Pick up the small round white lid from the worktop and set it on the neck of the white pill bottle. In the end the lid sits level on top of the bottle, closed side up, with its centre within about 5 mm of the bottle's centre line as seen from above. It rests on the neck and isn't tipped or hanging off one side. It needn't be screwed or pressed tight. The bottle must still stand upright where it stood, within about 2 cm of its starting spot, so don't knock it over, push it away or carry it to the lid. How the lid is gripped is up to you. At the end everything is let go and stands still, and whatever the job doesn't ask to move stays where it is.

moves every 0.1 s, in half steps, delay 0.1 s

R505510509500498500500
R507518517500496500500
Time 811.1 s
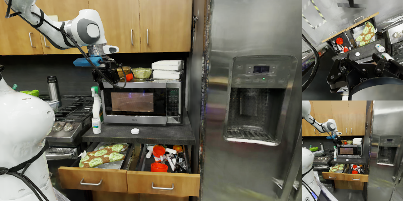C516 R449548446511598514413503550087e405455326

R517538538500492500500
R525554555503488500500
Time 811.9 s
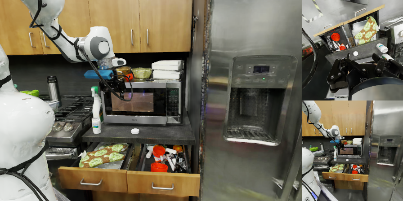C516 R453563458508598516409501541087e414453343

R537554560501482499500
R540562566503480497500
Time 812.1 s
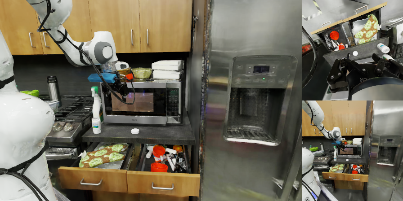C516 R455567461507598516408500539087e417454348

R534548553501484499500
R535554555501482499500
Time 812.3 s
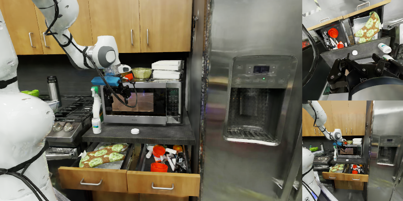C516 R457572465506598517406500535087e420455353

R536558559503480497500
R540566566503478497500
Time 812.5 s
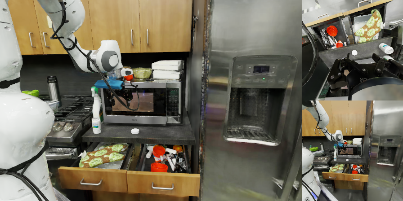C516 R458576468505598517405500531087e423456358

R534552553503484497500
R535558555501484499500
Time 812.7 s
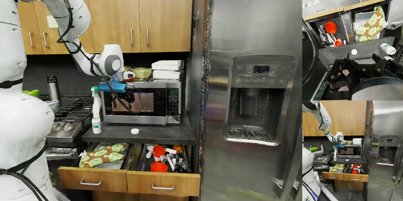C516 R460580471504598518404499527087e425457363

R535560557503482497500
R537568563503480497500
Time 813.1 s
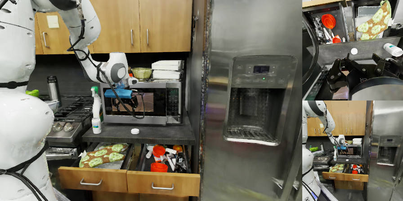C516 R463589478503598519402499520087e431462372

R535564555503486497500
R536568559503486497500
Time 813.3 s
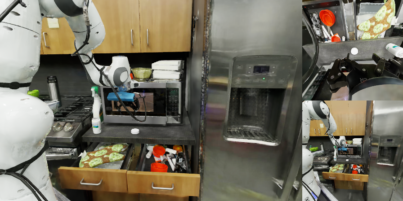C516 R464594481502598519402499518087e434464376

R531556550503488497500
R528554547503490497500
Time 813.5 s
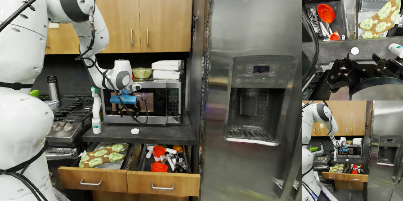C516 R466599484501598519401499515087e436467380

R526550541503492497500
R525544537503492497500
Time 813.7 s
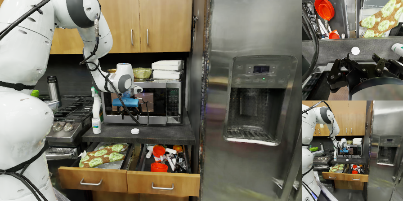C516 R467603486501598519401498513087e438470384

R522540534502492496500
R521532530502494496500
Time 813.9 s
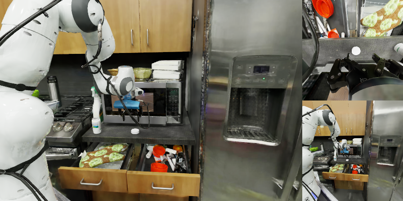C516 R467606488501598519401498512087e440473387

R518526527502494496500
R516516521503494497500
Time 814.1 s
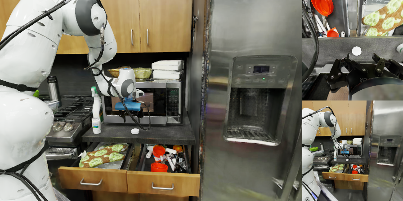C516 R468609490500598519401498512087e441475389

R514514519503496497500
R513514518503496497500
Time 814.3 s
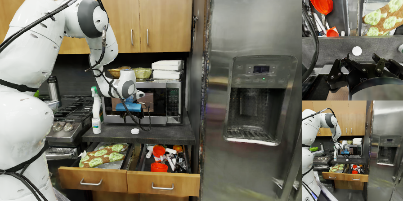C516 R469611491500598519401498511087e442476390

R513514515
R513518515502496496500
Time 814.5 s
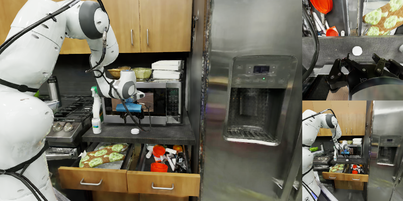C516 R469612491500598519401498511087e442477391

R512516513502496496500
R512510513502496496500
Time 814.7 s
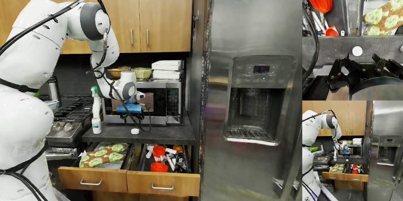C516 R469613491500598519401498511087e443478391

R511504512503496495500
R509500510503496495500
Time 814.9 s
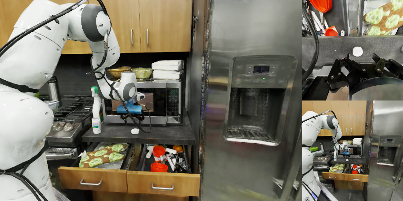C516 R469614492500598519401498511087e443478392

R509498508503496495500
R509498508
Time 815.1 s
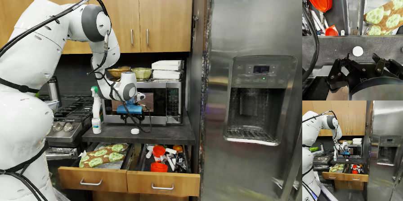C516 R469614492500598520401498511087e443479392

R507500505
R504500504
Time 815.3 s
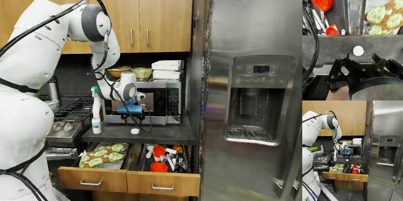C516 R470614492501598520401499510087e443479392

hold
hold
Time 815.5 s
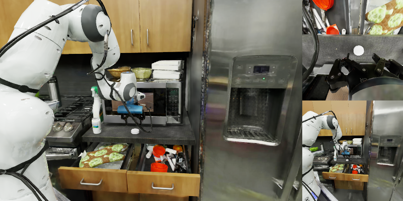C516 R470614493502598520400500509087e443479392

hold
hold
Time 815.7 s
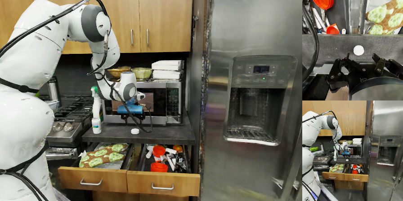C516 R470614493502598521400500509087e443479392

hold
R501506501
R503510503
R504526507
R506536510
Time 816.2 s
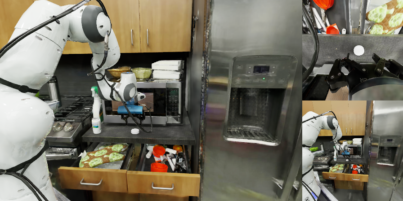C516 R471615493502598521400500509087e443479393

R505536512
R505534512
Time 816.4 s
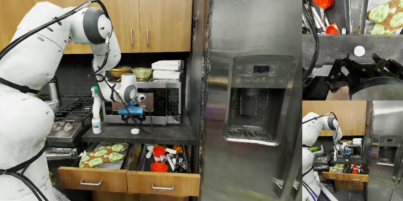C516 R471617494502598521400500509087e444481394

R504528510
R502524509
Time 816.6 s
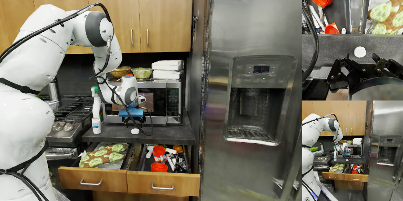C516 R471620494502598520400500509087e444483396

R502520509
R501518507
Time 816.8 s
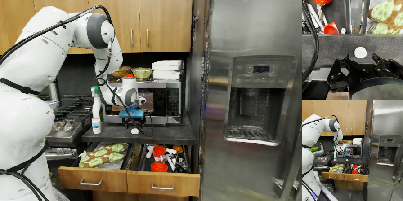C516 R471622495502598520400500509087e445484397

R501518507
R501518507
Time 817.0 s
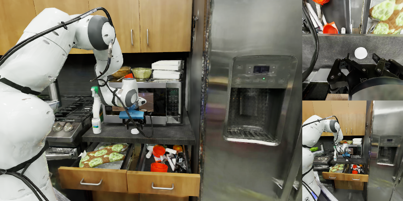C516 R471623495502598520400500509087e445485397

R500512506
R501508504
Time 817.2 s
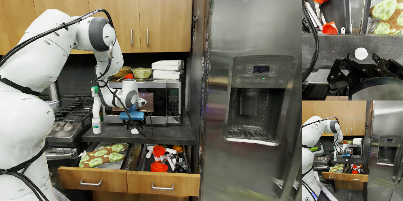C516 R471624495502598520400500509087e445486398

R500502503
hold
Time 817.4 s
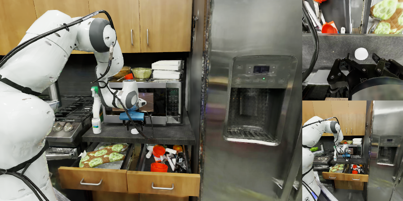C516 R472625496502598521400500509087e445487398

hold
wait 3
R500500500499502501460
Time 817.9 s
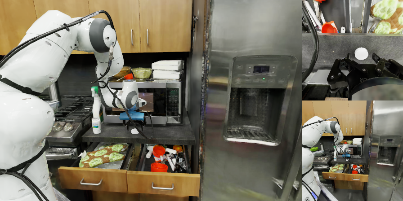C516 R472625496502598521400500509087e445487399

R500500500499502501460
R500500500499502501460
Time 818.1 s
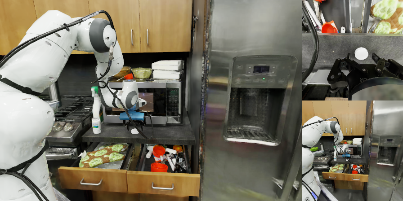C516 R472625496502598521400500509080e445487399

R499500499499502501460
R499502499499502501460
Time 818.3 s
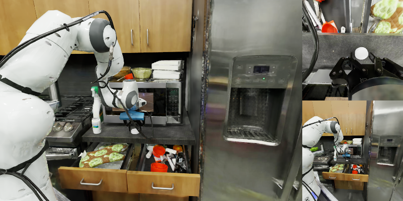C516 R472625496502598521400500509062e445487399

R499502499499502501460
R499502499499502501460
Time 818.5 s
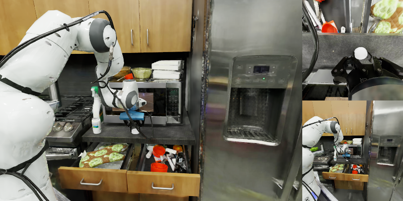C516 R472625496502598521400500509051e445487399

R499502499499502501460
R499502499499500501460
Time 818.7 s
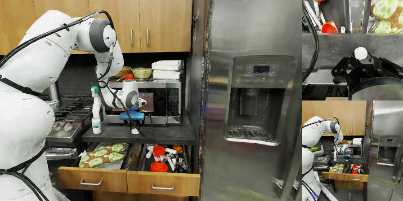C516 R472625496502598521400500509051e445487399

R499500499
R497500497
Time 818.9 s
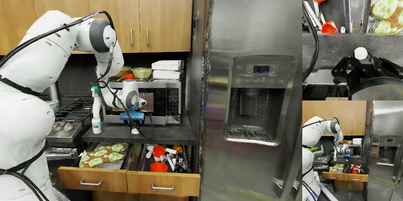C516 R472625496502598521400500510051e445487399

R497500497
R499500499
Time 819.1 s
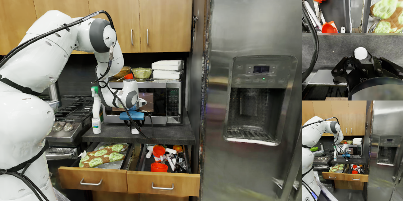C516 R472625496502598520400500510051e445487399

R497490497
R496478498
R479448497
R462418499
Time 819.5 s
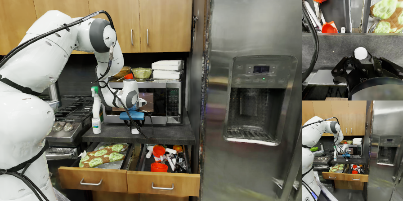C516 R472625496502598520400500509051e445487398

R435390499
R411376493
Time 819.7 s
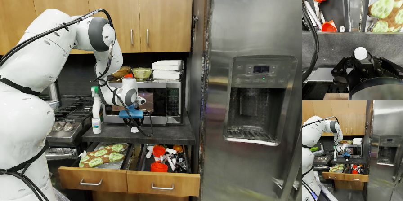C516 R470621498501598520400499509051e444485397

R390378485
R378388477
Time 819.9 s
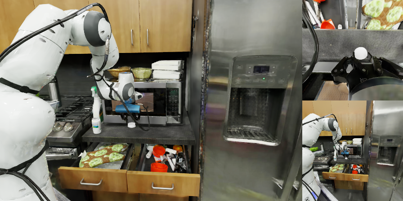C516 R464613500501598520400499509051e441481395

R385406473
R397424471
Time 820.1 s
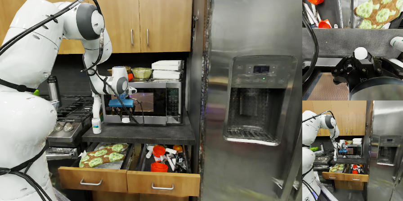C516 R454605500501598520400499509051e436476392

R413436470
R418446474
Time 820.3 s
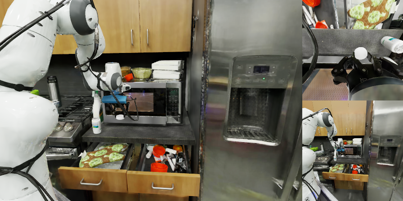C516 R446600500501598520400499509051e432473390

R417452475
R416454478
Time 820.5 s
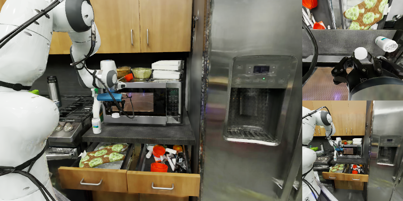C516 R440597500500598520400499509051e430471388

R412460479
R411464480
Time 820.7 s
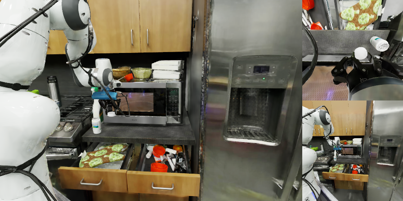C516 R433595500500598520400498509051e427470387

R416470481
R442476479
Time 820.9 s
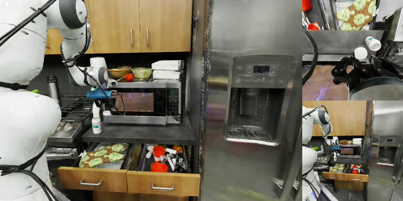C516 R426593500500598520400498509051e425469387

R453484480
R462490481
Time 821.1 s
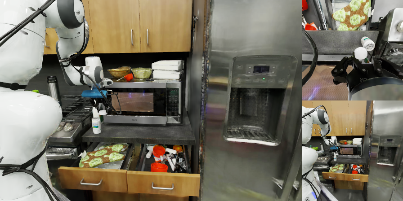C516 R420593500500598520400498509051e423469386

R463494482
R464494484
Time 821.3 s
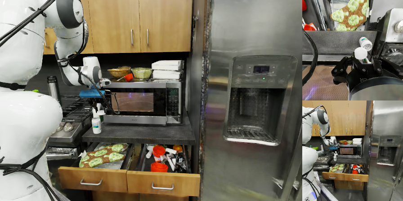C516 R417593499500598520400499509051e422469386

R468494485
R474494488
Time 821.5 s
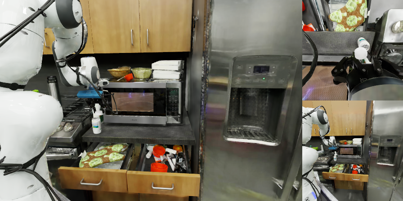C516 R414593499501598519400499509051e421469386

R484494488
R485496489
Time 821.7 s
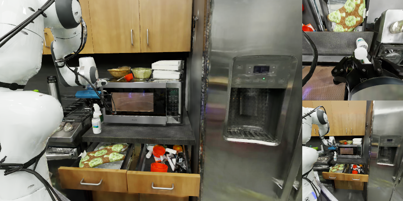C516 R412593499501598519400499509051e421469386

R486500491
R484502490
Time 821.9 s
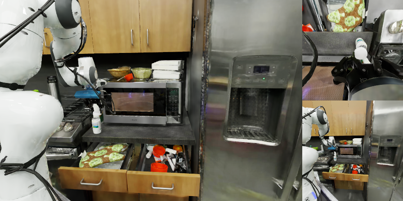C516 R412593499501598519400499509051e421469386

R484504490
R488504492
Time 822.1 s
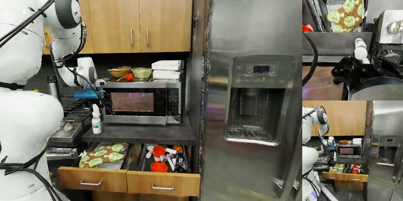C516 R411594499501598519400499510051e420469386

R492502494
R496500496
